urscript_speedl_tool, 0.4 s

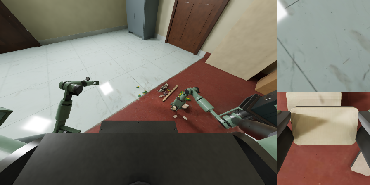R 446 880 432, 0 100 0, 82 0 -58, 46. L -455 574 570, -1 67 74, 100 3 -2, 75. Base. Camera 941, 0 79 61, 100 -1 0

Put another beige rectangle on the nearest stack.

speedl(in_tool([0.006, -0.012, 0.005, 0.00, 0.00, -0.07]), a=5) # right
rq_move(119) # right
speedl(in_tool([0.000, 0.000, 0.000, 0.00, 0.00, 0.00]), a=5) # left
rq_move(0) # left
set_base([0.000, 0.000, 0.000])
